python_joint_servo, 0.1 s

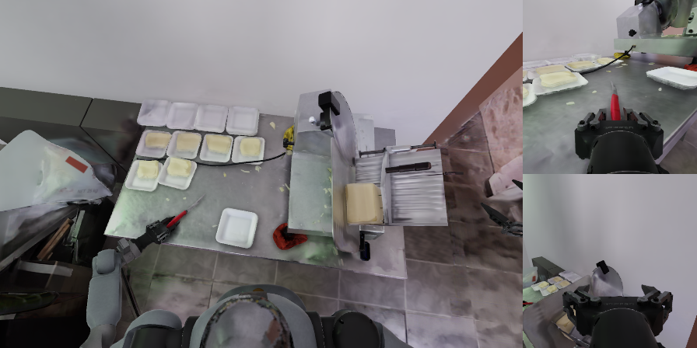R joints -154 29 152 82 64 -34 -81, 293 -577 597, 84 48 -26, 50 -87 3, 102. L joints 90 -49 -43 -76 -29 -14 61, 414 340 7, 63 -71 -31, -75 -66 0, 34. Camera 69 -23 1247, 41 -1 -91, -3 -100 0
right.servo_j([-2.691, 0.504, 2.650, 1.429, 1.122, -0.597, -1.422])
right.gripper.move(0.102)
left.servo_j([1.570, -0.850, -0.757, -1.332, -0.508, -0.241, 1.065])
left.gripper.move(0.034)

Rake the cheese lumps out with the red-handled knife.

left.servo_j([1.568, -0.852, -0.756, -1.331, -0.507, -0.244, 1.066])
left.gripper.move(0.000)
